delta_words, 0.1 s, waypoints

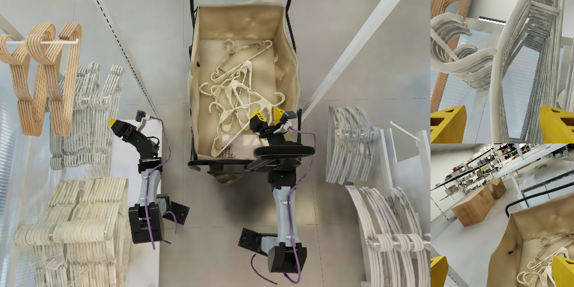R 182 946 383, -27 -2 96, 86 45 25, 79. L -372 1053 380, -80 -13 59, 1 98 22, 55. Camera 1658, 0 96 27, 100 -1 0

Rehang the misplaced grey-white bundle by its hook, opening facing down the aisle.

R left 1 up 1 tipaway 0 open 1 L right 38 up 1 away 2 tipnear 5 ccw 1 tipright 1 open 1
